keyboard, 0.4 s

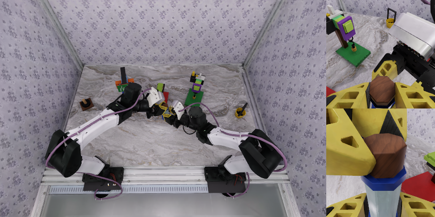R 10 793 441, -81 25 53, 54 0 84, 27. L 3 735 442, 87 43 24, 27 -1 -96, 24. Camera 957, -1 86 50, 100 1 0

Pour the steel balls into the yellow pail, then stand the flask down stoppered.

R> x12 L> f1 z23
